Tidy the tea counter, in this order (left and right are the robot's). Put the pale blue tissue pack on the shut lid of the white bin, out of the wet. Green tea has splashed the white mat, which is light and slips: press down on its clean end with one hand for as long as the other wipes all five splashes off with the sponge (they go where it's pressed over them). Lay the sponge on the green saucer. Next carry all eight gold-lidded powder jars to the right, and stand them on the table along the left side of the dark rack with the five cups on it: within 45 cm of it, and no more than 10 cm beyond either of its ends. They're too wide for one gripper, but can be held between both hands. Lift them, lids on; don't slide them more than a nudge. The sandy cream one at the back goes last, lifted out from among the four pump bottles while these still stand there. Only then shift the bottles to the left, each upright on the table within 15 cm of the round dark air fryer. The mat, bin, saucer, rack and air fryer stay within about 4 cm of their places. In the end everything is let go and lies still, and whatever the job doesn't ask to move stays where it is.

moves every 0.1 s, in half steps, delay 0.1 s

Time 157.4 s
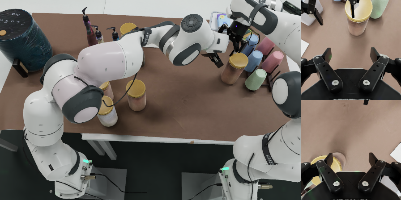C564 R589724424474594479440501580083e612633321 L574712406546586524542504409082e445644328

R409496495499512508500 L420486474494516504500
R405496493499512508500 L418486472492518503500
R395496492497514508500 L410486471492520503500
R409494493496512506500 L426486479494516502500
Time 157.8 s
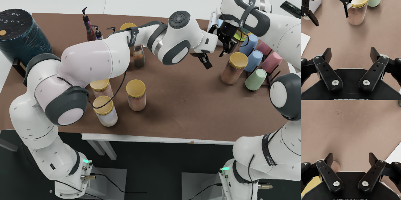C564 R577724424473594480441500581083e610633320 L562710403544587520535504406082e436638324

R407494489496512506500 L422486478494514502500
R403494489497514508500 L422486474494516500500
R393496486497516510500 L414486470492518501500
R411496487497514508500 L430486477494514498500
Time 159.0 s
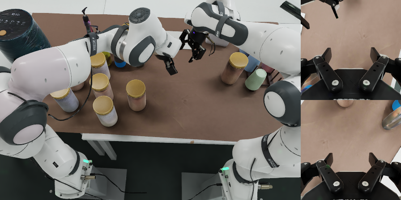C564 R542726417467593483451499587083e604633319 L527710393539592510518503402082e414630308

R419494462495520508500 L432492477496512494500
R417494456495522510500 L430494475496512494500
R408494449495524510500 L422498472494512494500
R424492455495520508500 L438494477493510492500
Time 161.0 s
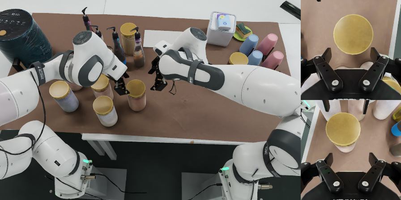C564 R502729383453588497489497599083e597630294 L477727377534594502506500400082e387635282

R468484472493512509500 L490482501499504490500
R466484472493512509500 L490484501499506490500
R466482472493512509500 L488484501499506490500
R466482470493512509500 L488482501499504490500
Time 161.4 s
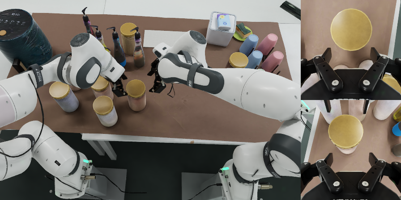C564 R500729381452588498491498600083e596630292 L475728376534594502505500400082e386635281

R470482474495512508500 L492480503499504490500
R472482478495510508500 L496476504499504490500
R477482482495508508500 L500474506501504490500
R477482486495508508500 L503474508501504490500
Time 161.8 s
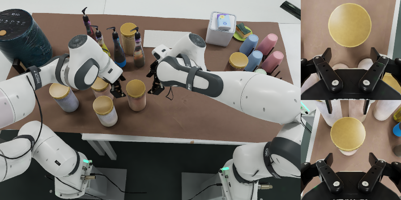C564 R499729379451587499494497600083e596630291 L473730375534594502505500400082e385636279

R477482486492506507500 L505472508501504490500
R477482486492506507500 L505472510501504490500
R479482488494504506500 L505476508499504490500
R483484491496502504500 L508480505497502492500
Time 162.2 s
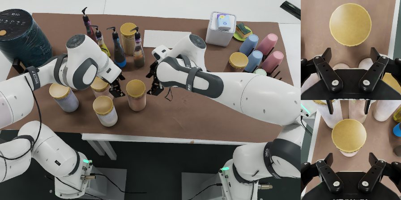C564 R498729378450587499496499600083e596630290 L473728376536593502504501400082e384636279

R490488497 L510486501498502494500
R494492500 L512492499
R496496500 L510496499
L508500497
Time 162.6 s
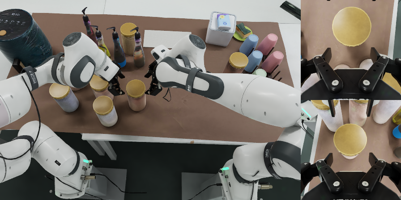C564 R496727377449586499497499600083e597630289 L473726376539592502504501400082e383637278

L506502500
L504504500
R502502504 L502504502
R502502504 L502504502
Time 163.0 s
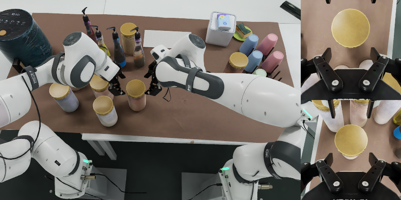C564 R496726377449586498497500600083e597630289 L474726376539592501503500400082e383637279

R500502504 L500504502
R500502504 L500504502
R500502504 L500504502
R500502504 L500504502
R500502502 L500504502
L500502504
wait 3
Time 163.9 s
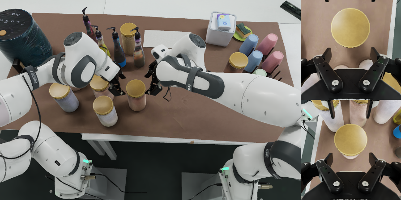C564 R497726377449586498497500600083e597630289 L474726376539592501503500400082e384637279

hold
hold
hold
hold
hold
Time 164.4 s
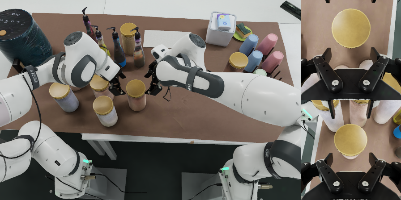C564 R496727377449586498497500600083e597630290 L474726376539592501503500400082e384636279

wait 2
R498526500 L502524500
R496550500 L506548502
R492572501 L510570501
R490584503 L512584497
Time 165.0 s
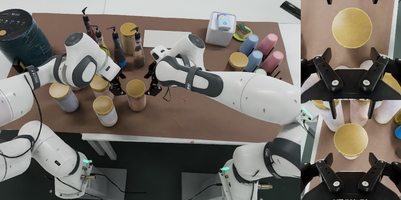C564 R496729377449586497496501600083e596630292 L474728377538592501504500400082e385636281

R492568501 L510568495
R482556499 L516554495
R476542498 L522540496
R478530498 L522530494
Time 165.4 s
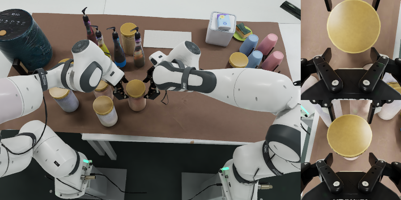C564 R494739377449586496496502600083e595630300 L476738377538593501505499400082e388633286

R474518496 L524520494
R472508498 L524512494
R472504500 L524506496
R472502500 L524502498
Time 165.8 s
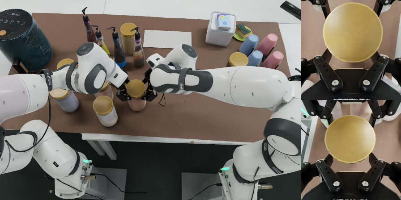C564 R491741377448585496495501600083e595631304 L479741377538592501504499400082e390632289

R474504500 L524500500
R478504500 L520500501
R482504499 L516500501
R484504499 L516500501
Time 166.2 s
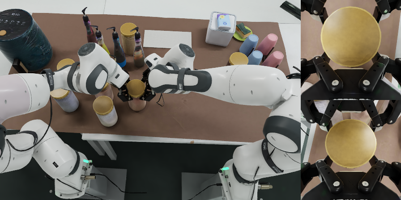C564 R490741377448585496495501600083e594631305 L481741377538592500504499400082e391632290

R484504499 L516498501
R484504499 L516498501
R482502497 L516498499
R488502499 L510498499
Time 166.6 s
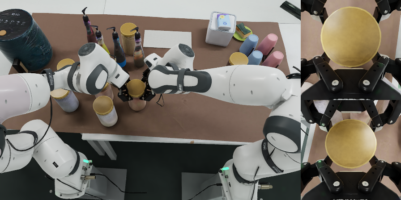C564 R490741377449586497495501600083e594631305 L481741377538592501504499400082e391632290

R492502499 L506498498
R494504498502504500489 L504500498502502500489
R496504498502504500489 L502500498502502500489
R496504498502504500489 L502500498502502500489
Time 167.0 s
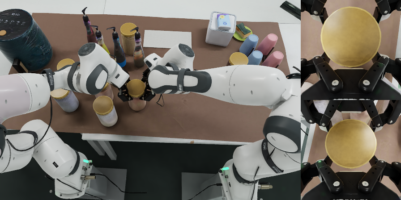C564 R490741377449586497495501600083e594631305 L481741377538592501504499400082e391632290

R496504498
R496504498
R496504498
R496504498
R496504498
R496504498
R496504498
R496504498
R496504498
R496504498
R496504498
R496504498
R496486500 L502482500
R496466502 L504464502
R505438508 L513436507
R515412511 L523410512
R540410519 L548408521
R562420525 L570418525
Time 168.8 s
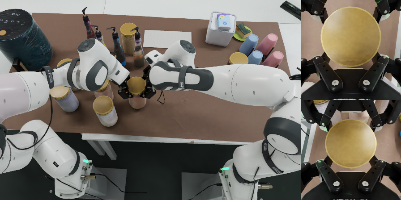C564 R491737379448586496495501600083e595631303 L482736379539592500504498400082e392632290

R572438525 L578436526
R584456526 L590454525
R592468523 L598466523
R598474521 L604470520
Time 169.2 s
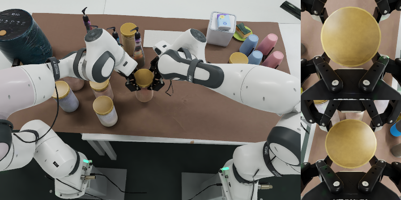C564 R500729384449586497495500600083e597630296 L492729384540592501504500400082e396631294

R577476512500506504490 L585474514
R579476508500506504490 L587474510
R583474504502506504490 L591472505
R590470503502504504490 L599470505
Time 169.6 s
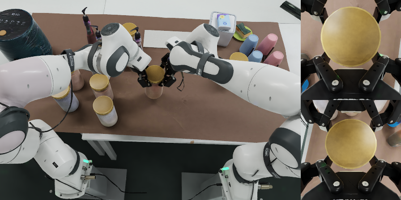C564 R513728388450587496495501600083e599629293 L504728388538592501504499400082e405630302

R574472500502504506490 L582470502
R578472498502506506490 L586472502
R582474498502506506490 L590472499
R590472497502504506490 L600472499
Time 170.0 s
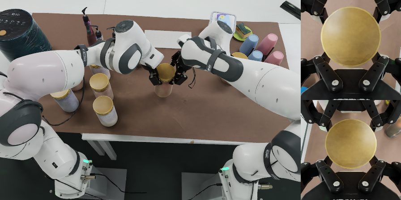C564 R525727390451587496495502600083e600629289 L515727389538592500504498400082e412630308

R574474496504504506490 L582472498
R578474494504506506490 L586474496
R580476492504506504490 L588474495
R590474491504504504490 L598474493504502500490
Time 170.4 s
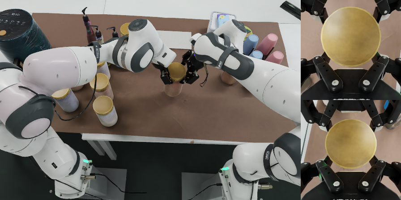C564 R537726390450586495495502600083e602629285 L527726390539592499504498400082e419631313

R573476491504504504490 L582474494
R577476490506504502490 L586476492
R581478488506504502490 L589478489
R593478487506504500490 L599476489
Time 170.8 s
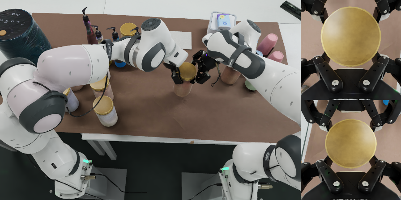C564 R548726390449586495496503600083e603630282 L539726390540592499503498400082e425633317

R575478486506504500490 L583478488
R579480488506504500490 L587478489
R581482486506504502490 L589480489
R591482485506504502490 L597480487
